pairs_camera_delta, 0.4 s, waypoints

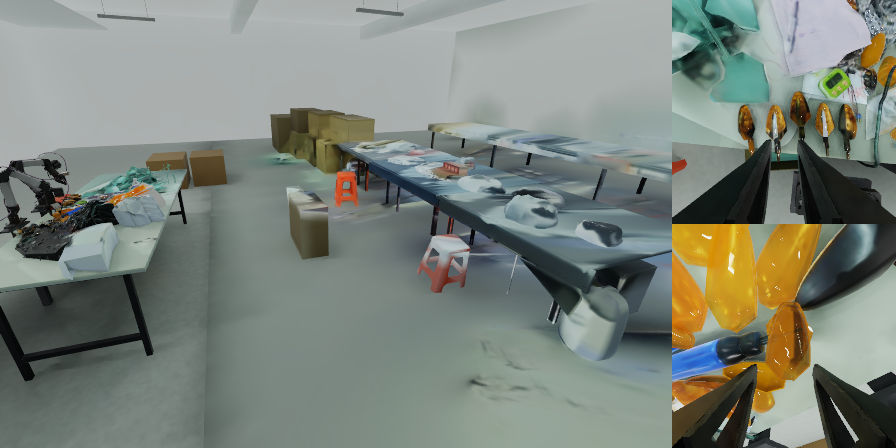R -2351 -87 2740, -1 91 40, -44 36 -82, 57. L -2590 -389 3127, 44 73 52, 40 36 -85, 26. Camera 1052, 0 -92 -39

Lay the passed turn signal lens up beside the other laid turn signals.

R: position x=-3 y=+12 z=+3 rotation rx=-0.1 ry=+0.3 rz=+0.3 grip=-2 | L: position x=+0 y=+0 z=+0 grip=-1
